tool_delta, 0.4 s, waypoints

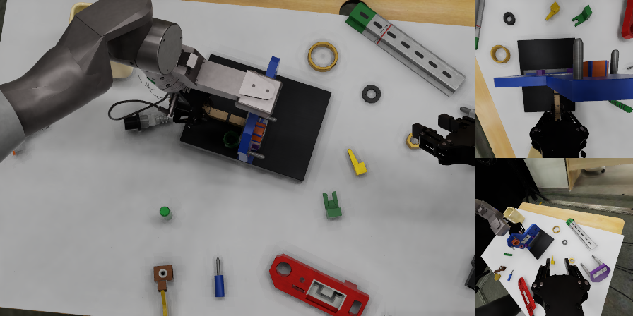R 252 914 230, -50 70 51, 86 35 38, 37. L -48 1047 291, 24 97 -8, -32 0 -95, 12. Camera 1087, 0 98 20, 100 0 0

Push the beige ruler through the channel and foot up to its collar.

R500500500500500500501 L510501502500500501488
